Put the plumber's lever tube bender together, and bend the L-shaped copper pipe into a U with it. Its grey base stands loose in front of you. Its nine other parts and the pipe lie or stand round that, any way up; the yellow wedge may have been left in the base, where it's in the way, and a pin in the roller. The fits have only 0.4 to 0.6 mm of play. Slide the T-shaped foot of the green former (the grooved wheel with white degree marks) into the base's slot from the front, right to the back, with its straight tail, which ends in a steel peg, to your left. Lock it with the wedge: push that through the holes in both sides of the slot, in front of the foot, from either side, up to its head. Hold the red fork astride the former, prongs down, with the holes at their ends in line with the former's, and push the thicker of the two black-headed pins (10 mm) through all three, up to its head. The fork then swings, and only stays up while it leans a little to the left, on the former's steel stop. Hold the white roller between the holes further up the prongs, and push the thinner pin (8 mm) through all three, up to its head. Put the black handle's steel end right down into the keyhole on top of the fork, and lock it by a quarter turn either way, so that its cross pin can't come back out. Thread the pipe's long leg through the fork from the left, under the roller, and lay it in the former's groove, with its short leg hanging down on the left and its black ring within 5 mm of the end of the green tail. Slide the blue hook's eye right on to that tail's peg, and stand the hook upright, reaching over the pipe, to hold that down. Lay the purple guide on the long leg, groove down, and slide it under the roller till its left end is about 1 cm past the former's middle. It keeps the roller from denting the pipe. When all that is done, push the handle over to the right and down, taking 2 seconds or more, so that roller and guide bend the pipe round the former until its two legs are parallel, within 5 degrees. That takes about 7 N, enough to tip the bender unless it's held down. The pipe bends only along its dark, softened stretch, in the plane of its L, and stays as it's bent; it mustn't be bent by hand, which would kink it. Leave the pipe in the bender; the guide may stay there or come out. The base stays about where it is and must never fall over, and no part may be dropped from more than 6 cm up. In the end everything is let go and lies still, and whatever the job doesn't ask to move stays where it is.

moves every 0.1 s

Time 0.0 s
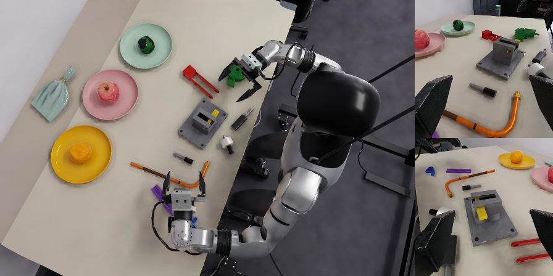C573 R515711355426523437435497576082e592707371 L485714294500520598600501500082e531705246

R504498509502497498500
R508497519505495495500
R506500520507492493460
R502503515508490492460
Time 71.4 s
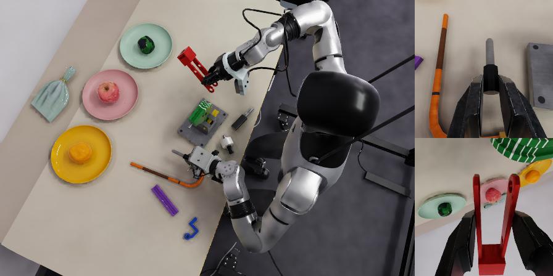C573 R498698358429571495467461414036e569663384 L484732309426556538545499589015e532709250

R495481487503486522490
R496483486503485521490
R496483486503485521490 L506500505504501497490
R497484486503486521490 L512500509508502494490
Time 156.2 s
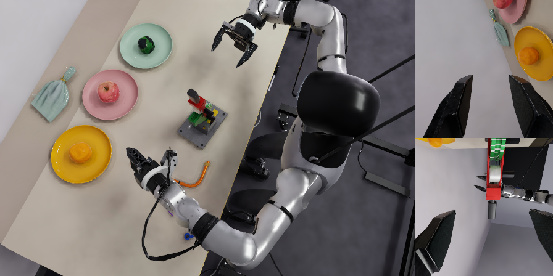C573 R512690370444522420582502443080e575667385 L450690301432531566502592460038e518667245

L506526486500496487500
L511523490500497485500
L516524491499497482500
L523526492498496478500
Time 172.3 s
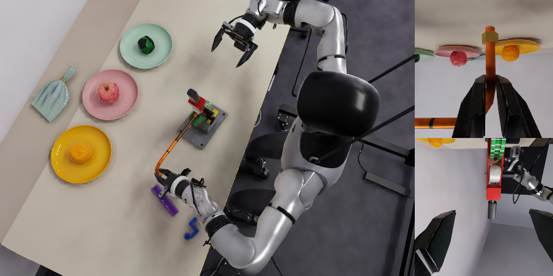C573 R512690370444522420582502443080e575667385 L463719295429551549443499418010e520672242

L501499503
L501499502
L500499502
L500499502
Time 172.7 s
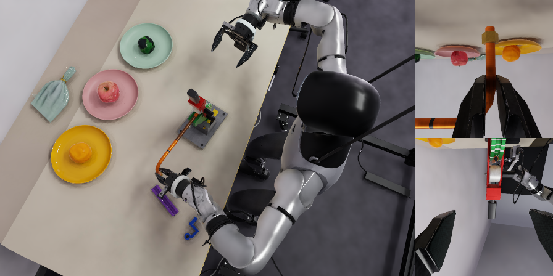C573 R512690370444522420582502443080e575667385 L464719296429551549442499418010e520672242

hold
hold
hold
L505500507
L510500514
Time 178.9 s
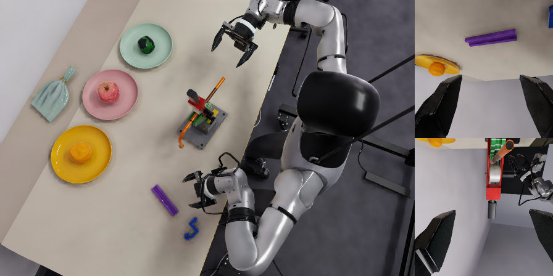C573 R512690370444522420582502443080e575667385 L486718278435575488532513406061e521671241

L512521467498477491500
L513520468498478492500
L510515477498485495500
L509512481498488495500
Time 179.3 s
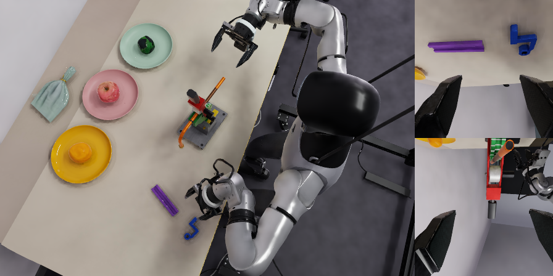C573 R512690370444522420582502443080e575667385 L489724269445579474553509416061e521673241

L508511483498489496500
L508512482498488496500
L508511484498490496500
L505508489498494497500
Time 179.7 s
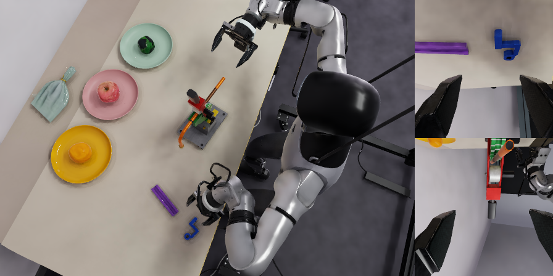C573 R512690370444522420582502443080e575667385 L491726264451581467563506422061e521674240

L505507490498495497500
L506507490498495497500
L507508490499494496500
L506508490499494496500
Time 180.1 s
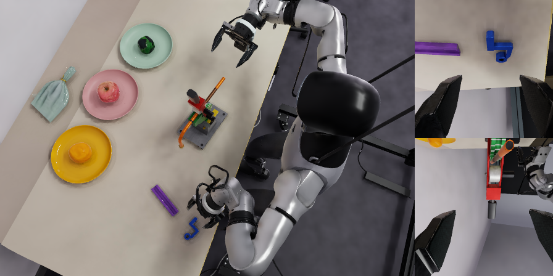C573 R512690370444522420582502443080e575667385 L492728262455582464567504426061e522674240

L506508489498494496500
L504506491498496498500
L503504494499497498500
L503504496
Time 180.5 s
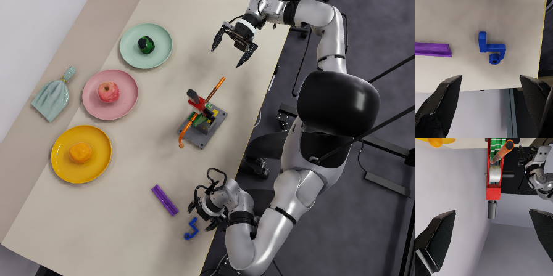C573 R512690370444522420582502443080e575667385 L493729260458582461571503430061e522674240

L503503497
L502502498
L502502498
L502502498
L501501498
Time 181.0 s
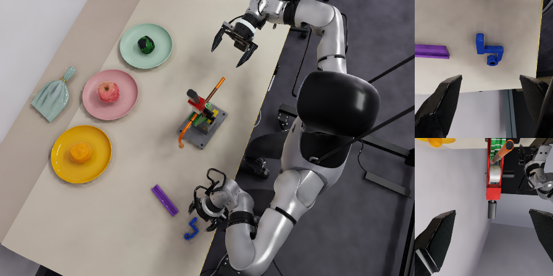C573 R512690370444522420582502443080e575667385 L494729259459583461571502430061e522674240

hold
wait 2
L498509497
L495516494
L493521493
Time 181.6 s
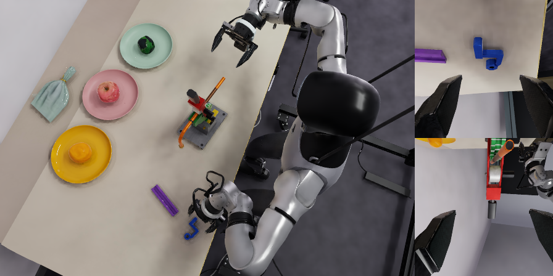C573 R512690370444522420582502443080e575667385 L493733258459582461571502430061e522676240

L493520493
L495517495
L496514496
L496511497
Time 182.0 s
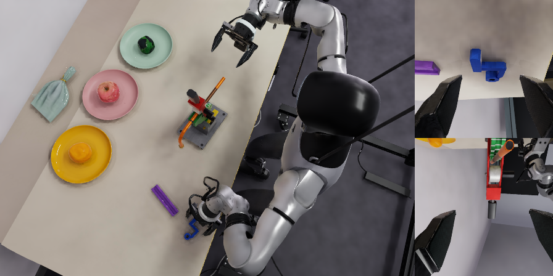C573 R512690370444522420582502443080e575667385 L491739256459582461571502430061e521678241

L497510497
L498509497
L499507499
L498506499
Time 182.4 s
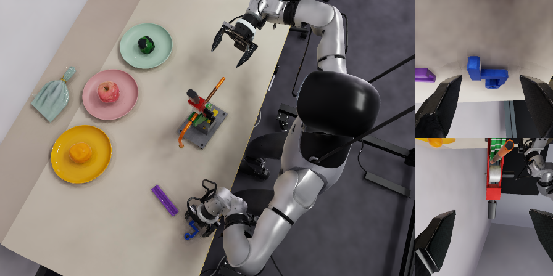C573 R512690370444522420582502443081e575667385 L490741255459582460571502430061e521680241

L498507499
L499506499
L499504499
L500502500
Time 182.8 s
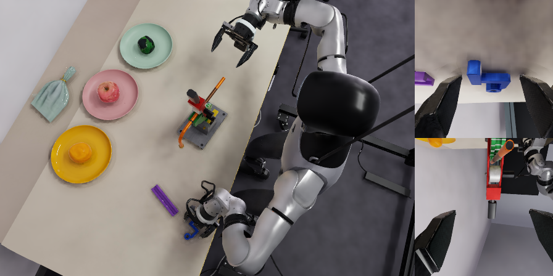C573 R512690370444522420582502443081e575667385 L489743255459582460571502430061e521681241

L501502501
L501502501
L501502501
L501502501
L501502501
L501502501
L502501502
L503500503500501499500
L503500502
L502501503
L501500502
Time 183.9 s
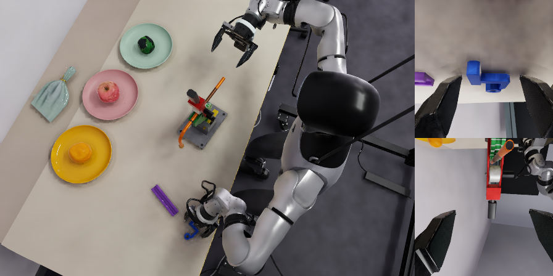C573 R512690370444522420582502443081e575667385 L489743255459582460571502430061e521681241

L501500502
L501501502
L501500502
hold
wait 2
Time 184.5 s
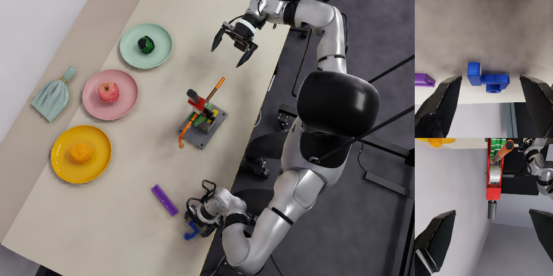C573 R512690370444522420582502443081e575667385 L490743255459582461571501430061e521681241

hold
L500500500500500500460
L500500500500500500460
L499500500500500500460
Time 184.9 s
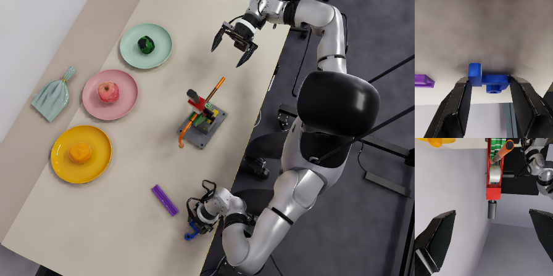C573 R512690370444522420582502443081e575667385 L490743255460583460571501430038e521681241

L499500500500500500464
L499500500500500500464
L499500500500500500464
L500490500
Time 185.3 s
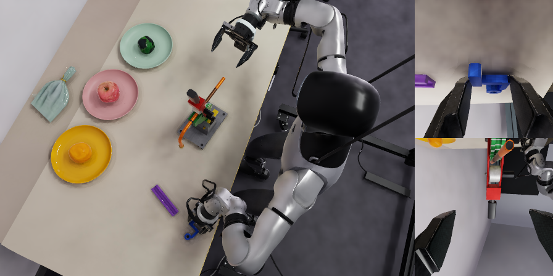C573 R512690370444522420582502443081e575667385 L490743256460583460571500429038e521680241

L500480500
L500472500
L500471499
L501481500
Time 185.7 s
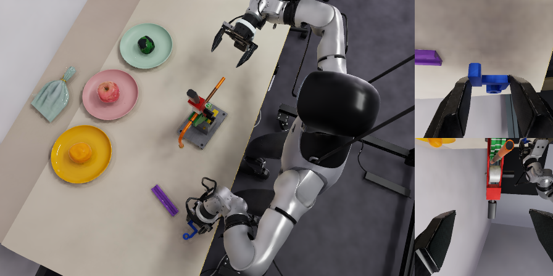C573 R512690370444522420582502443081e575667385 L490734256459583461570501429038e522675240

L502491500
L501498499
L500498498
L499498498
L499498497
L499498498
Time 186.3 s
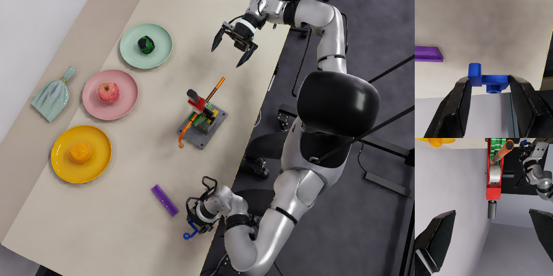C573 R512690370444522420582502443081e575667385 L490733256460583461570501429038e523673240

L500499499
L500499499
hold
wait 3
L502497505504500498490
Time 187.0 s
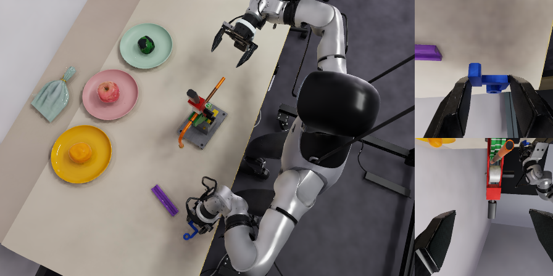C573 R512690370444522420582502443081e575667385 L490733256460583461571501429038e523672239

L504493510509500494490
L507490516514500490490
L510490522517501487490
L512490525519501485490
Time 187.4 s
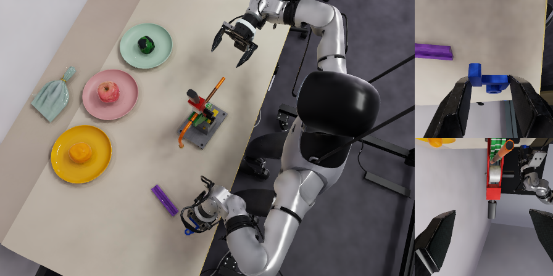C573 R512690370444522420582502443081e575667385 L492729260469591474571504430038e526666238

L512489526520501484490
L512488526520500484490
L511487525520500484490
L511487525520500484490
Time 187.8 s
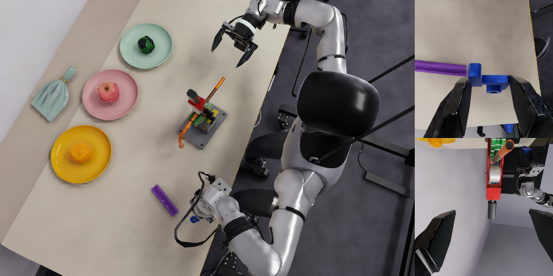C573 R512690370444522420582502443081e575667385 L496724268486599495572507431038e529662238

L509486525520499485490
L509486525519499484490
L508486524518499484490
L507486524518499483490
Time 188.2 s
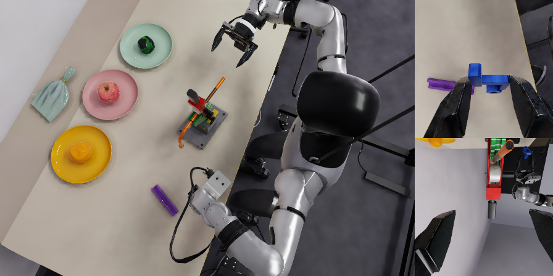C573 R512690370444522420582502443081e575667385 L499720276504599516574508433038e529661238

L507486525519499483490
L507485525519498483490
L506484525518498484490
L502482533518498484490
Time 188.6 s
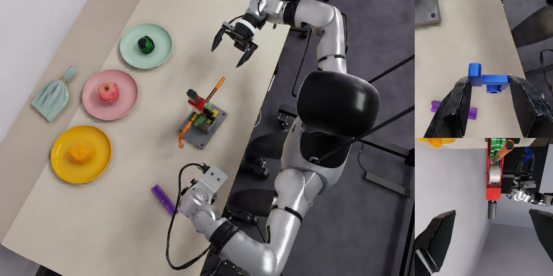C573 R512690370444522420582502443081e575667385 L501716282521592532576505435038e526663239

L497481539519497484490
L492482542517496486490
L488484541514495487490
L486485541512496488490
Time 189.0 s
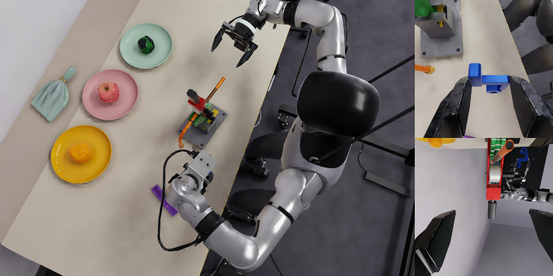C573 R512690370444522420582502443081e575667385 L500711298537579550578503438038e518670244

L489488527508496493490
L489488526508496493490
L489487529509497493490
L488486534511497492490
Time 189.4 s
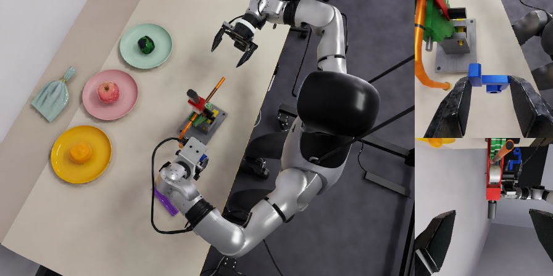C573 R512690370444522420582502443081e575667385 L496709308542571557580500440038e512674251

L489487528509497493490
L493489519507498496490
L494489516506498497490
L495489515506499497490
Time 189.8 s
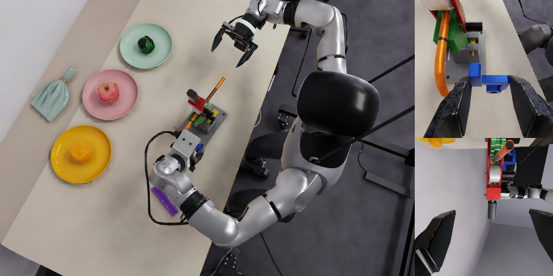C573 R512690370444522420582502443081e575667385 L494708313544565561582498442038e509676255

L495489517506499496490
L496489515506499497490
L496489513506499498490
L497489513505500498490
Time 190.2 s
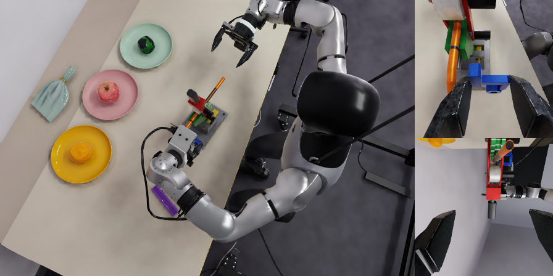C573 R512690370444522420582502443081e575667385 L493707317546562564582497443038e507677258

L497489513505500498490e496494509
L497490513505500498490e496494509
L498492509505500498490
L499494507504499499490
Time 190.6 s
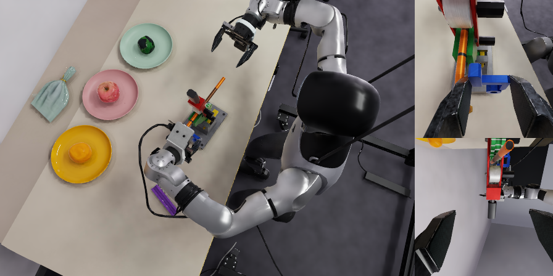C573 R512690370444522420582502443081e575667385 L492706319547560565582497443038e507676260

L500493506504500500490
L500494506503500500490
L500493505
L500493505
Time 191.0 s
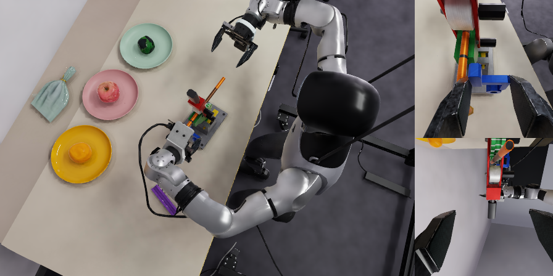C573 R512690370444522420582502443081e575667385 L492705320547559566583497444038e506676260

L500494504
L500496503
L500498502
hold
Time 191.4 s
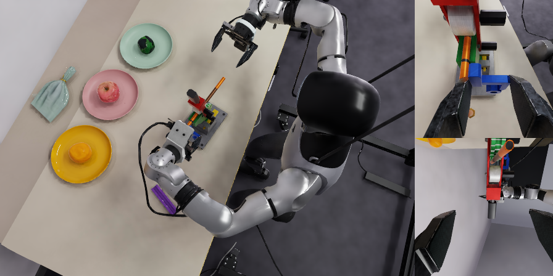C573 R512690370444522420582502443081e575667385 L492705320547558567583498444038e506676261

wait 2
L495499504
L490500507
L490501504
L489503501
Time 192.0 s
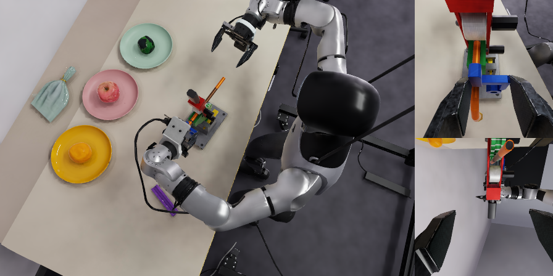C573 R512690370444522420582502443081e575667385 L490704323547557568583499444038e505676264

L490503502
L490502504
L490503502499499500490
L493503499
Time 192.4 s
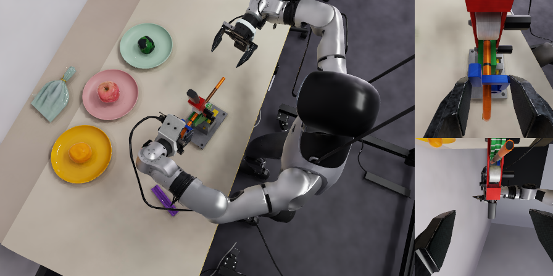C573 R512690370444522420582502443081e575667385 L486704325547556568583499444038e504677269

L494504500
L495504501
L494504503
L495504501
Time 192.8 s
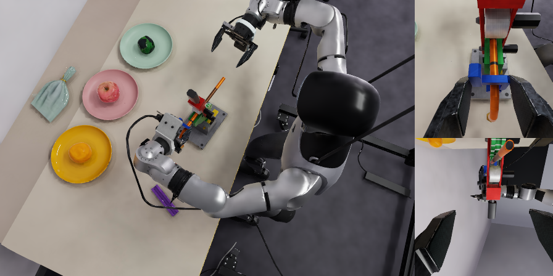C573 R512690370444522420582502443081e575667385 L485705326547556569583499444038e504677272

L497503499
L499502497e500495500
L500502498
L500502498
